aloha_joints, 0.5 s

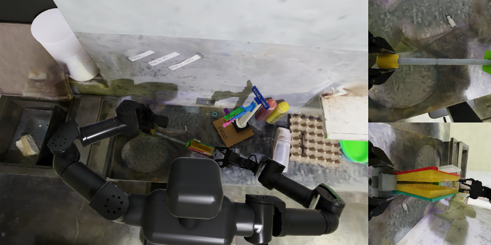R joints -12 -77 64 -121 -30 -11 14, 289 -116 143, 29 85 -43, 96 -26 13, 48. L joints -80 62 -99 -119 11 42 -72, 379 225 176, -15 -12 -98, -96 24 12, 24. Camera 37 29 1284, 34 2 -94, 8 -100 1
[-1.399, 1.077, -1.728, -2.076, 0.200, 0.732, -1.250, 0.22, -0.207, -1.339, 1.122, -2.108, -0.523, -0.198, 0.237, 0.45]

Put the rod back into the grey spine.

[-1.385, 1.044, -1.719, -2.095, 0.221, 0.778, -1.227, 0.00, -0.207, -1.339, 1.122, -2.109, -0.523, -0.198, 0.237, 0.03]
